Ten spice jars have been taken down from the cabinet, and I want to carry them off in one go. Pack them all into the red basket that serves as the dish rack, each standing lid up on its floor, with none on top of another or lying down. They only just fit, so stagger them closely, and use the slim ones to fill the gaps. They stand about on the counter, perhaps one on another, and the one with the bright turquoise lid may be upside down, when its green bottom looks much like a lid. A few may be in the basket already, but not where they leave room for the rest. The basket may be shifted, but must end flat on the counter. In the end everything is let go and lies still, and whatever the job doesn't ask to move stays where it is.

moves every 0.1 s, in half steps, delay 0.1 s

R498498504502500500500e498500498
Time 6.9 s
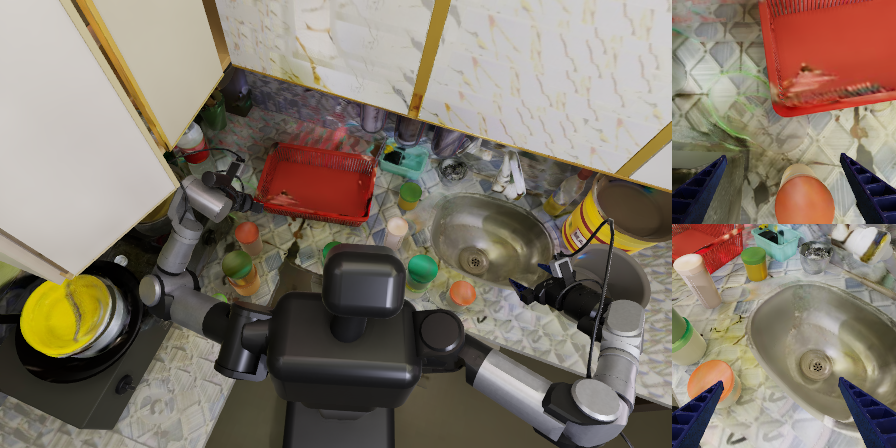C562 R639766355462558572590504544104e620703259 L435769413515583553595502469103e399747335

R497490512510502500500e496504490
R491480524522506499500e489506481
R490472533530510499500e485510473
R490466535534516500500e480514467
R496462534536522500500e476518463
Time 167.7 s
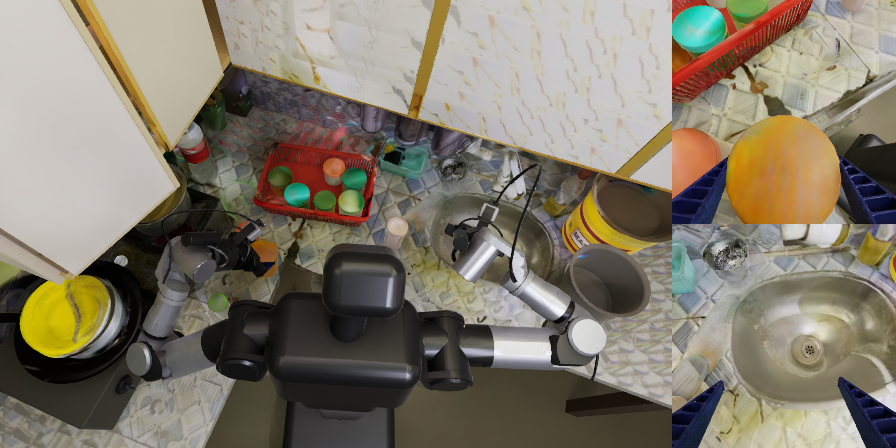C562 R609766384530573561590500456103e634720300 L454778375553574541563498422091e394758298

L519486511496504502490
L518488509
L516488509498504500490
L512490509
L512490509498504500490
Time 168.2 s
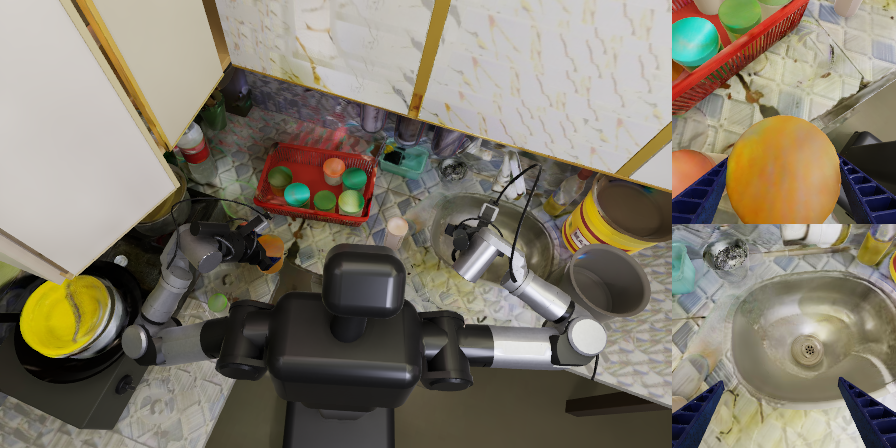C562 R609766384530573561590500456103e634720300 L458776377553576537561496421091e392753306

L512492507
L510492506
L508492506500502502490
L508492506e495480512
L514488507498504500490
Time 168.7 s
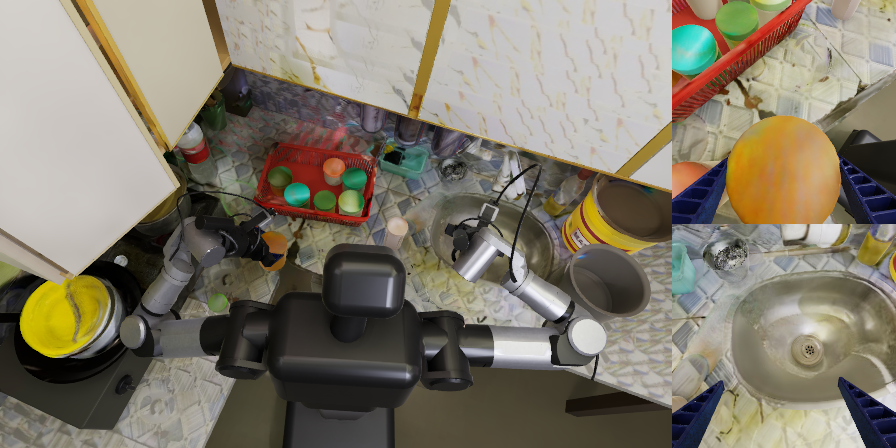C562 R609766384530573561590500456103e634720300 L460774379553577536559497420091e391749311

L519486511496506500490
L519482515496506502490
L512488507
L504494502
hold
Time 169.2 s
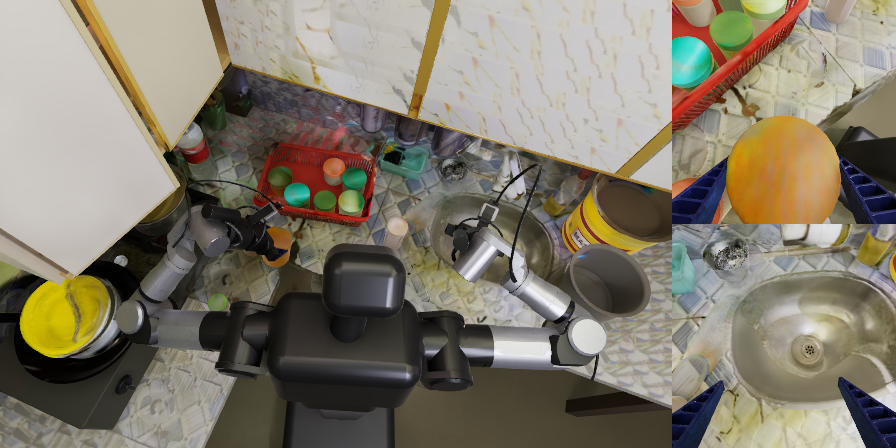C562 R609766384530573561590500456103e634720300 L464772381553578532556495418091e390744316

hold
L500496510502498498490e502504502
L498490534504490494490e506510510
L495484566505482488490e511518523
L493480594505476484490e520524539
L492478617505470482490e527526553
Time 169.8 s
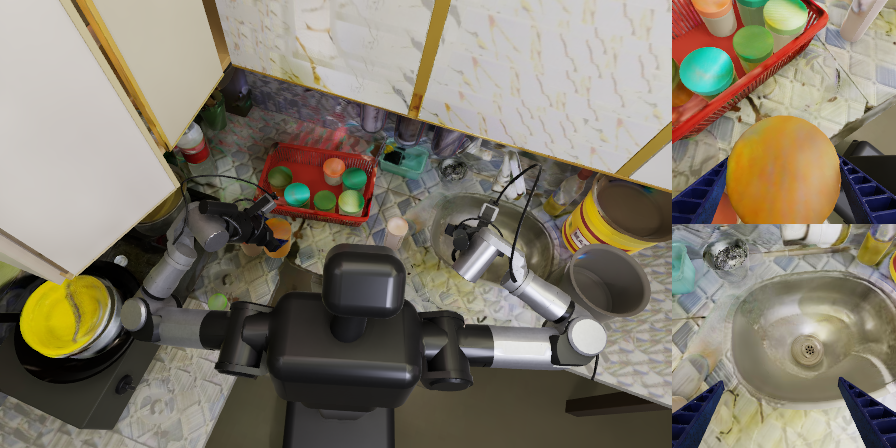C562 R609766384530573561590500456103e634720300 L463770391555574539564493423091e392747320

L494480632505468482490e535524564
L499484642503468482490e546522576
L505490646501466482490e554516583
L515496643499468486490e562506587
L529502637498472492490e573494591
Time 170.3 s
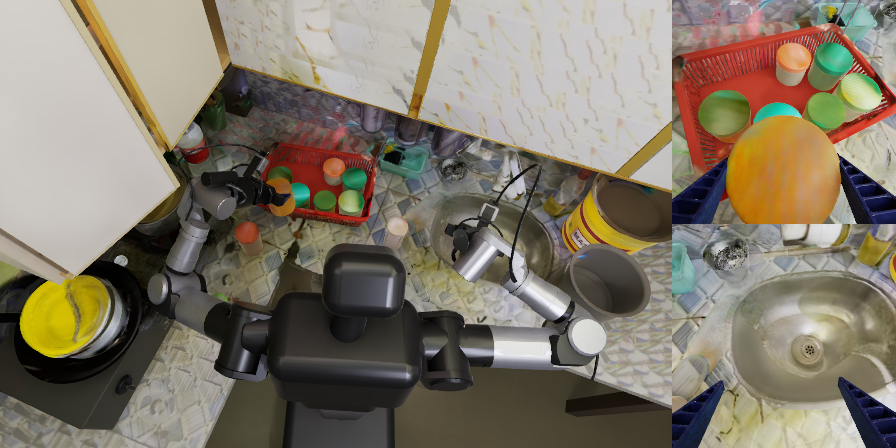C562 R609766384530573561590500456103e634720300 L461767427550565557583484446091e404752338

L538502628498474498490e579482590
L546500616498476504490e582472584
L549494604500478508490e584462574
L548488590503482512490e581456564
L542480576505484516490e577454552
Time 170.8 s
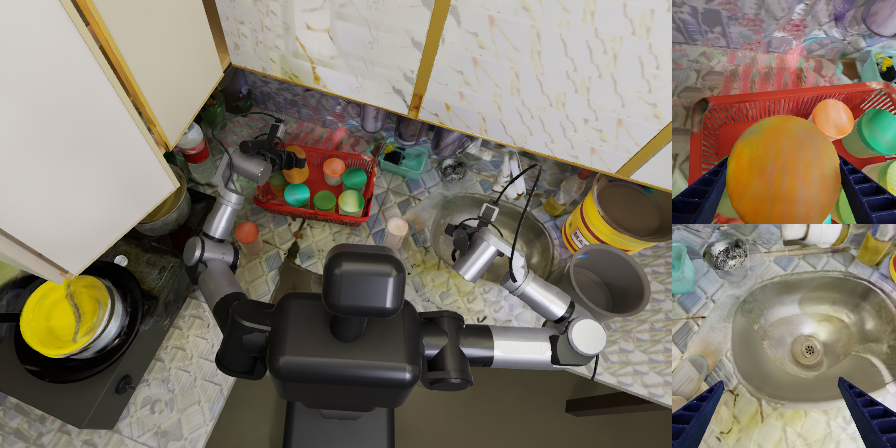C562 R609766384530573561590500456103e634720300 L471768458534566567593486467091e424747359

L535476562507486516490e568454541
L528472547507488514490e556460529
L518476533505492512490e543470520
L511482519504496508490e527480511
L502490508e508492504
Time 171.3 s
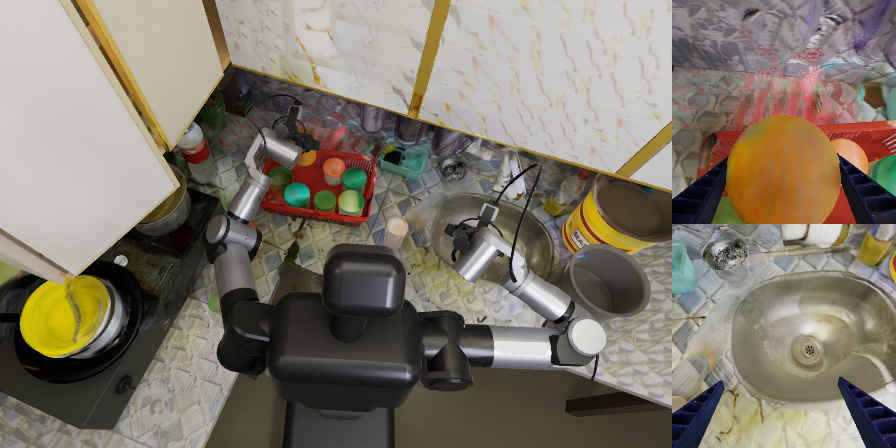C562 R609766384530573561590500456103e634720300 L478763471518566573597499477091e438738367

L500496502
L500496502
L500496502
L502496500
L502496500
L502496500
hold
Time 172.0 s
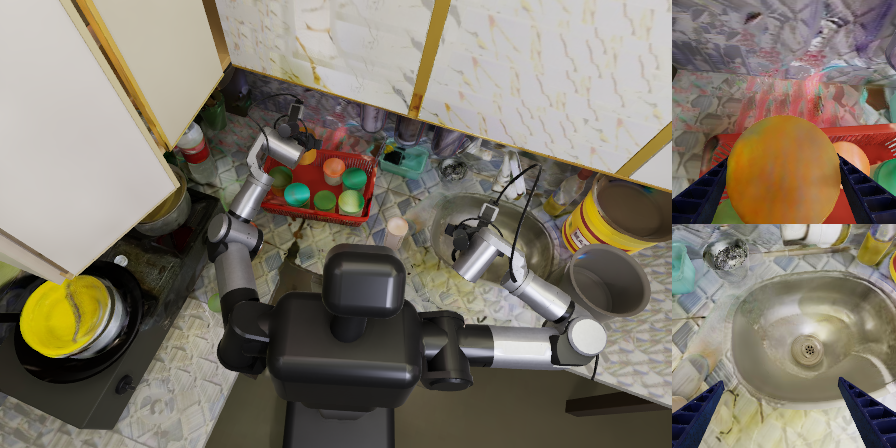C562 R609766384530573561590500456103e634720300 L478762471517566573597500477091e439738367

L500496502
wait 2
L500510500
L500522500
L500530500
L502528500
L502528500
L502530500
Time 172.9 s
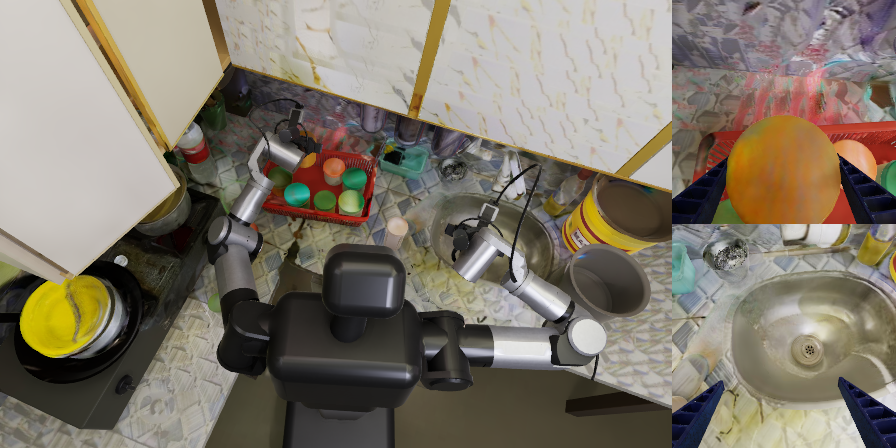C562 R609766384530573561590500456103e634720300 L478768471517566573597500477091e439740367

L500530500
L500528498
L502528498
L502530500
L502530500
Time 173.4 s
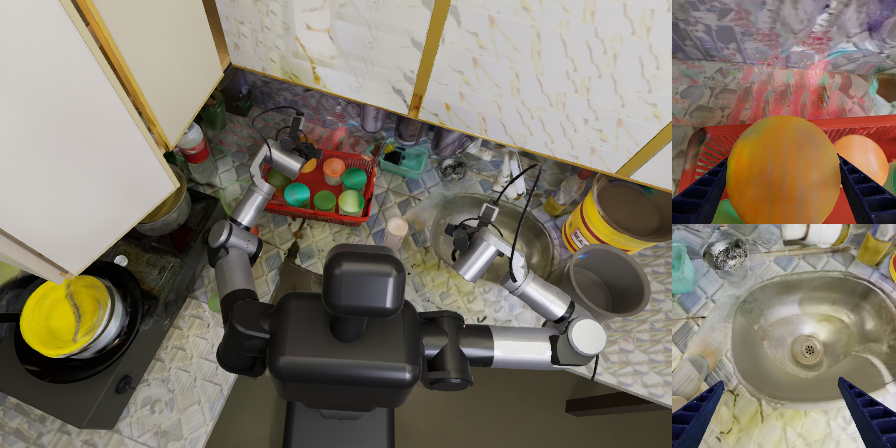C562 R609766384530573561590500456103e634720300 L478775471517566573597500477091e438744365

L500530500
L500530500
L498528498
L498518498
L500516500
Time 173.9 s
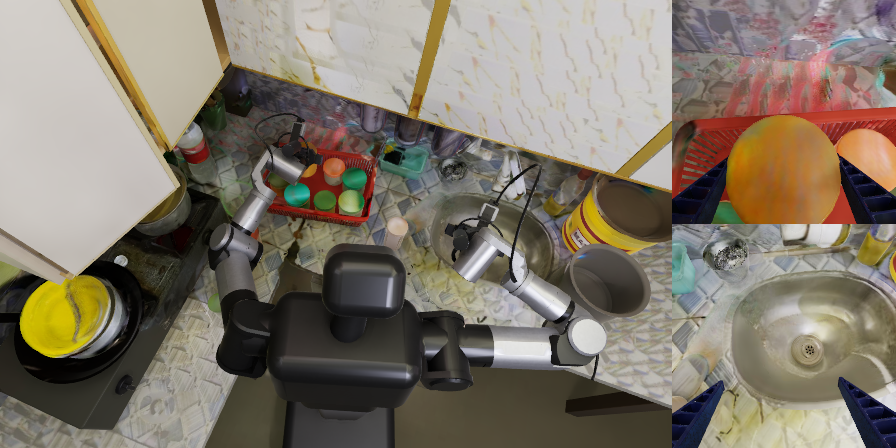C562 R609766384530573561590500456103e634720300 L478783471517566573597500477091e438748364

L502516500
L500520498
L500518500
L500516500
L498514500
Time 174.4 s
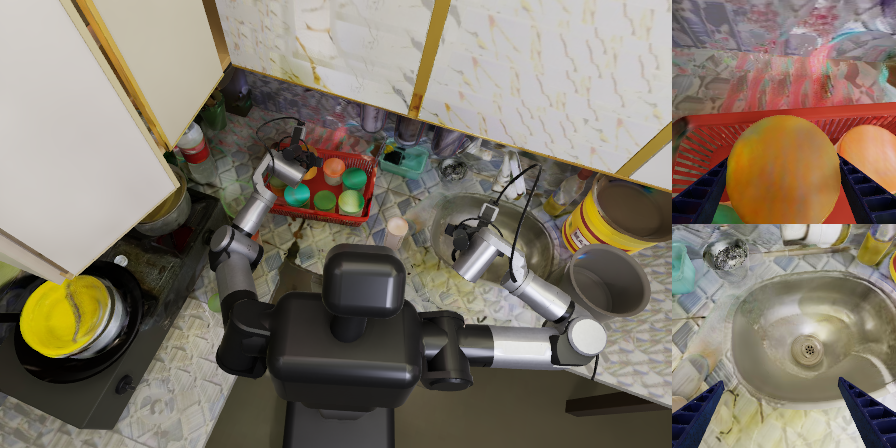C562 R609766384530573561590500456103e634720300 L478786471517566573597500477091e438750364

L500512500
L500512500
L500512500
L498512500
L500510500
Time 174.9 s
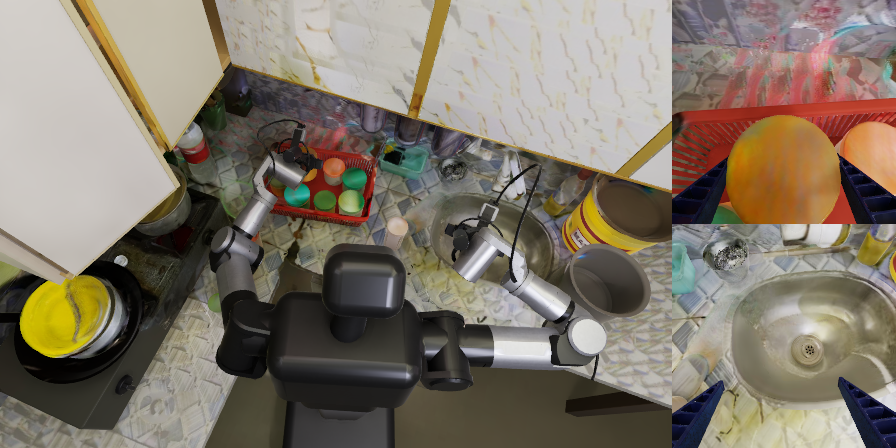C562 R609766384530573561590500456103e634720300 L478789471517566573597500477091e438751363

L500510500
L500510500
L498512500
L500510500
L500510498
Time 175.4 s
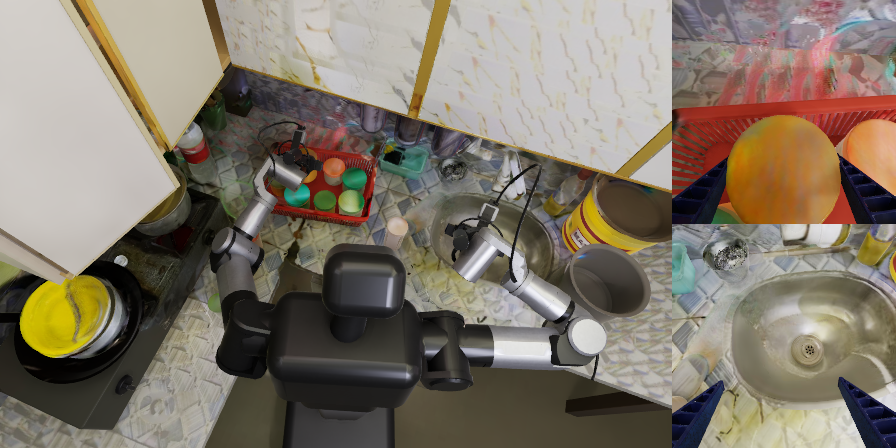C562 R609766384530573561590500456103e634720300 L478791471517566573597500477091e438752363

L500510500
L500510500
L500506500
hold
hold
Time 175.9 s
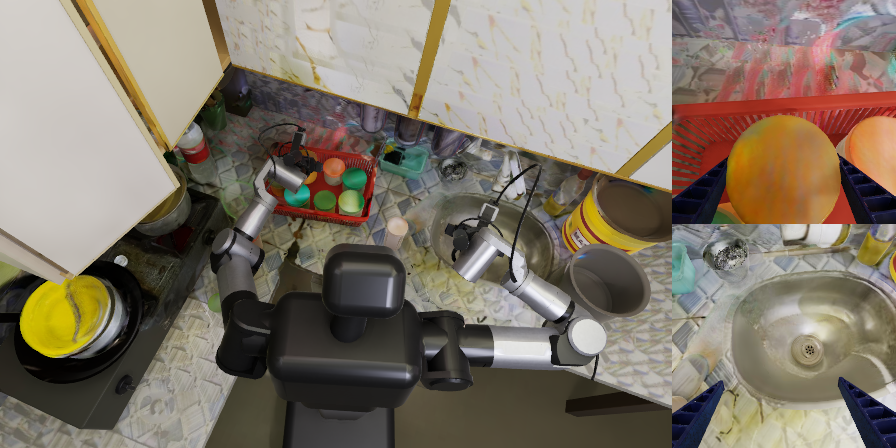C562 R609766384530573561590500456103e634720300 L478793471517566573597500477091e439752363

hold
hold
L500500500500500500514
L500500500500500500513
L500500500500500500511
hold
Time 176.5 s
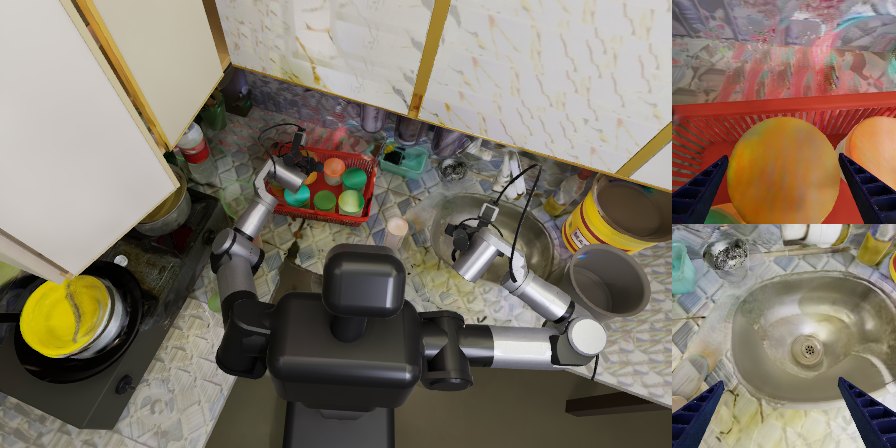C562 R609766384530573561590500456103e634720300 L478793471517566573597500477101e439752363

L500488498
L500476498
L500466500
L500468500
L500468500
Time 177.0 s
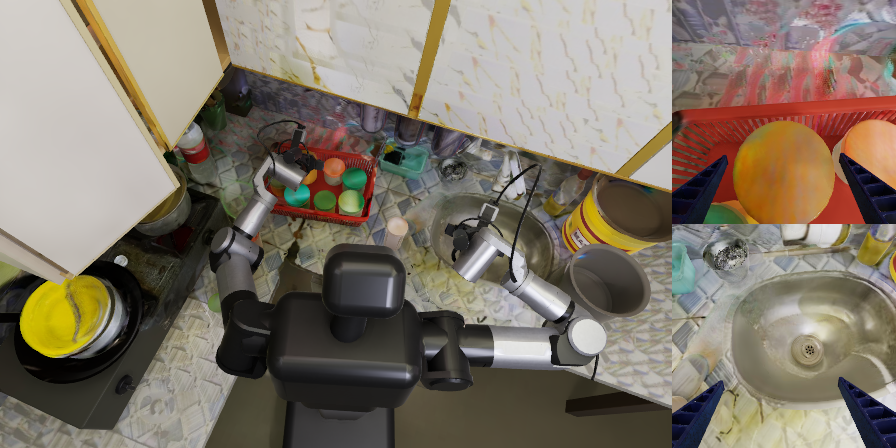C562 R609766384530573561590500456103e634720300 L478788471517566573597501477102e438751363

L500480500
L500482494502504500500
L497482484504508500500
L495486488502506498500
L495492484502506498500
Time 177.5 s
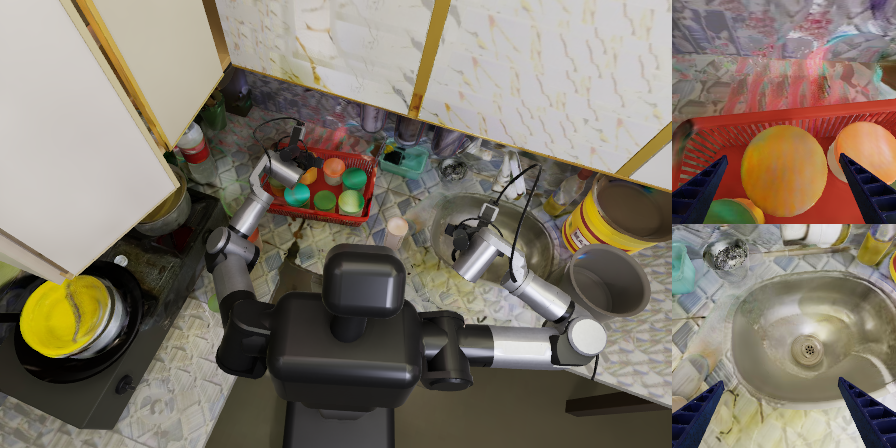C562 R609766384530573561590500456103e634720300 L478783470519565574597501474102e435750362

L495488478504508498500
L493488474504510500500
L493486474504510500500
L493486474504510498500
L495488474506510498500
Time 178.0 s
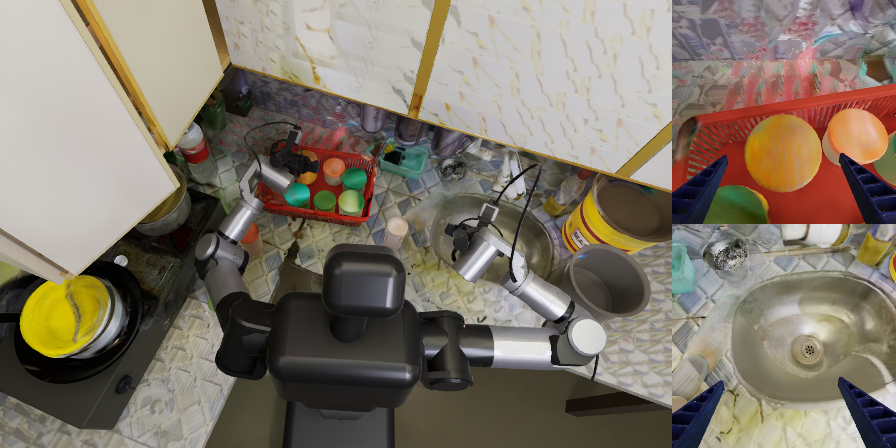C562 R609766384530573561590500456103e634720300 L476779463527562574594501465102e427752358

L495488476506510498500
L495488474504510498500
L493486474504508498500
L495488474506510500500
L495488474506510500500
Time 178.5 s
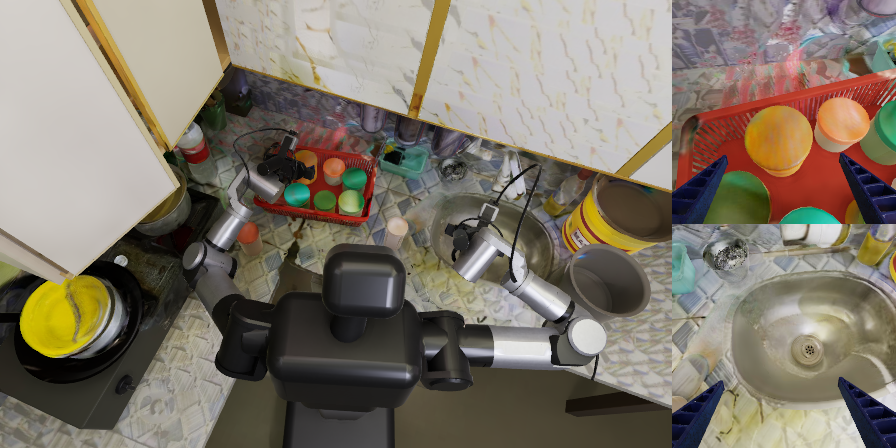C562 R609766384530573561590500456103e634720300 L475776457534557574590502457102e419753353

L495488474506510498500
L495486474506510498500
L495492480502506498500
L495490480504508498500
L495488476506510500500
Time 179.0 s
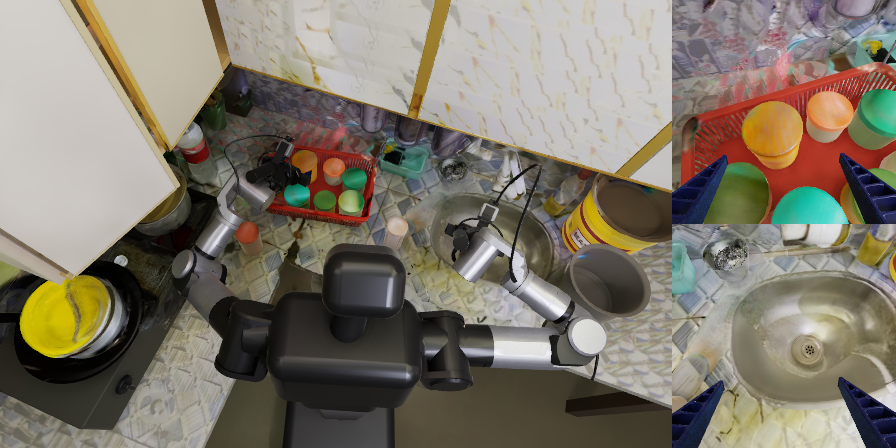C562 R609766384530573561590500456103e634720300 L474773451541553574586503449102e412754347

L493488474506510500500
L495488474506512498500
L493488474506510498500
L495490480506508498500
L497490482506510498500
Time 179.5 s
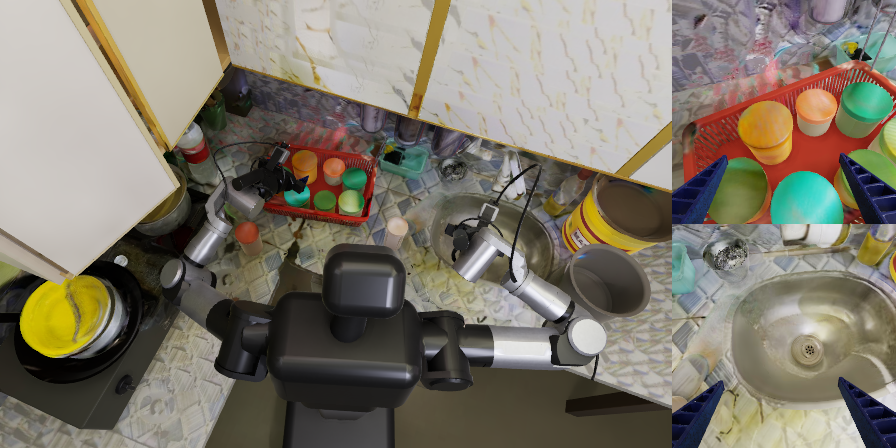C562 R609766384530573561590500456103e634720300 L473770445549549572581505442102e407754341

L493490480506510498500
L493490480506508500500
L495490482506508500500
L497490484506508498500
L493492486506506498500
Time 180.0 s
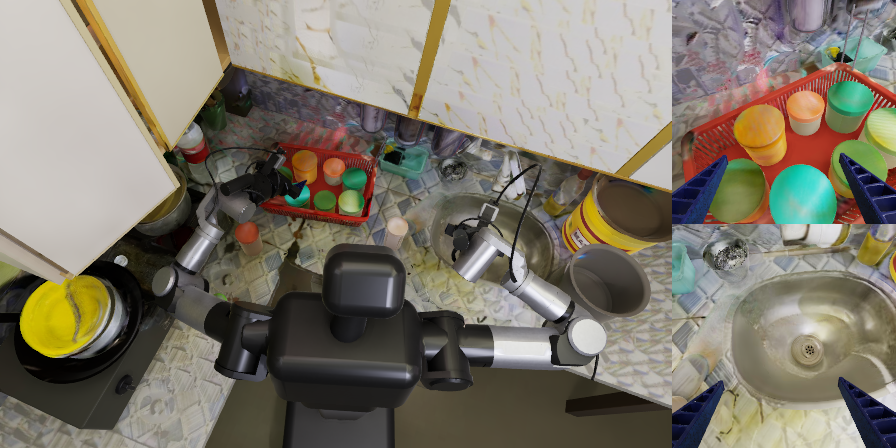C562 R609766384530573561590500456103e634720300 L472768441555544571576508435102e403754336

L495494488504506500500
L495490484508510500500
L493486478512516497500
L487486477512516497500
L487492489508508498500
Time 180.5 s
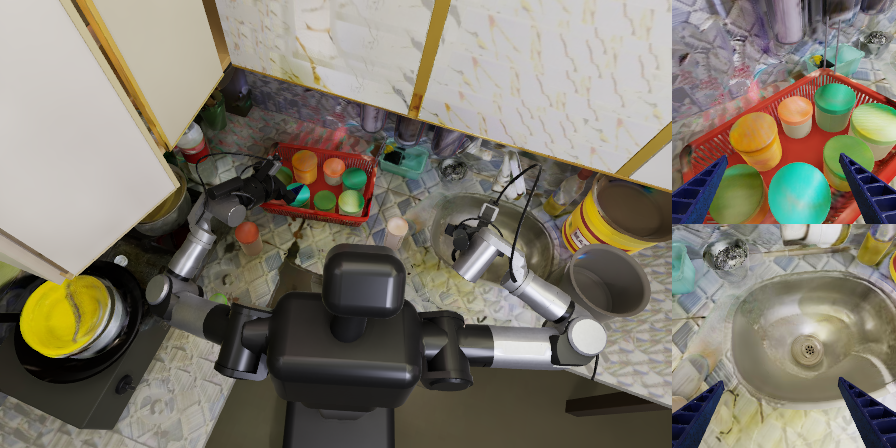C562 R609766384530573561590500456103e634720300 L471764436564537567568514428102e400754332

L492494492506506500500
L495494488506508500500
L494496492
L496500498
hold
